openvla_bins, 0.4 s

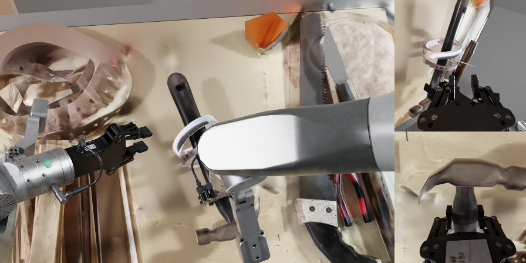R 44 111 948, -2 32 95, -94 33 -13, 37. L -94 15 880, 75 -26 61, 26 -73 -63, 25. Camera 983, 0 -34 -94

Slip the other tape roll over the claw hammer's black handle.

128 136 149 128 128 128 0 128 128 128 128 128 128 91
